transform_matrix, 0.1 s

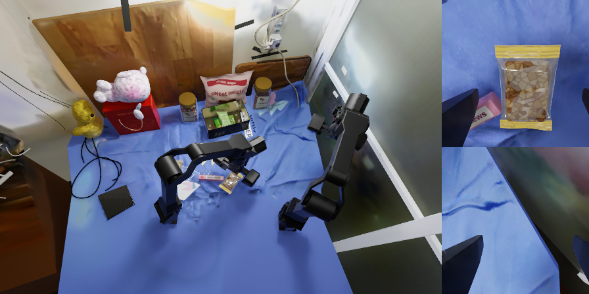R 293 -371 206, 41 -20 -89, -44 -90 0, 69. L 172 -17 54, -1 4 -100, -55 -84 -2, 82. Camera -192 17 963, 47 3 -88, 6 -100 0
right matrix: 0.802 -0.437 0.406 0.293 -0.390 -0.899 -0.199 -0.371 0.452 0.001 -0.892 0.206; gripper: 0.069
left matrix: 0.837 -0.547 -0.012 0.172 -0.546 -0.837 0.036 -0.017 -0.029 -0.023 -0.999 0.054; gripper: 0.082

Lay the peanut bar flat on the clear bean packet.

right matrix: 0.802 -0.438 0.407 0.293 -0.390 -0.899 -0.199 -0.371 0.453 0.001 -0.891 0.206
left matrix: 0.837 -0.548 -0.013 0.170 -0.547 -0.836 0.036 -0.015 -0.030 -0.023 -0.999 0.030
